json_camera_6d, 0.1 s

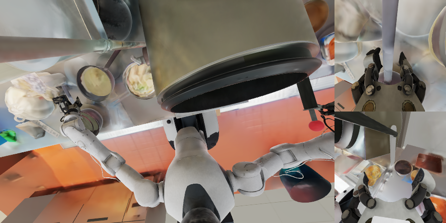R 574 -85 526, -67 -75 1, 70 -63 -34, 121. L -626 -78 972, -38 -69 61, 92 -36 16, 47. Camera 956, -7 42 -90
{"right": {"position": [0.574, -0.085, 0.526], "rotation": [-0.257, 0.219, -0.941, 0.699, -0.630, -0.338], "gripper": 0.121}, "left": {"position": [-0.626, -0.078, 0.972], "rotation": [-0.112, -0.620, -0.776, 0.918, -0.364, 0.159], "gripper": 0.047}}

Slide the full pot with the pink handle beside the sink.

{"right": {"position": [0.574, -0.085, 0.526], "rotation": [-0.257, 0.219, -0.941, 0.699, -0.630, -0.338], "gripper": 0.121}, "left": {"position": [-0.623, -0.057, 0.947], "rotation": [-0.102, -0.624, -0.775, 0.918, -0.360, 0.168], "gripper": 0.047}}
